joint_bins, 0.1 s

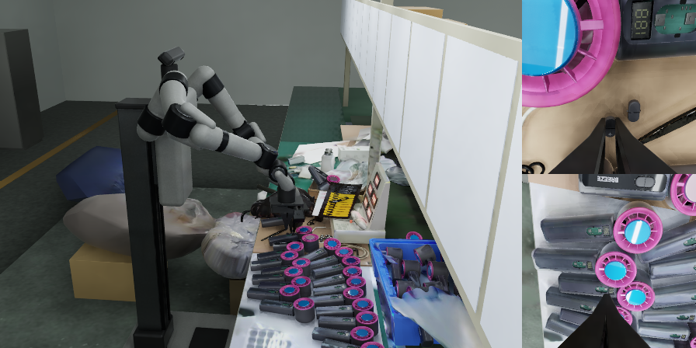R joints -58 65 -71 -105 -8 21 -63, 414 -273 133, 0 -1 -100, 99 16 0, 0. L joints -34 0 -64 -78 -30 76 -63, 426 -53 17, 0 0 -100, -97 -24 0, 8. Camera 490 -1754 851, -10 93 -34, 99 11 0

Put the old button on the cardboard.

128 128 128 128 128 128 128 0 128 128 128 128 128 128 128 65
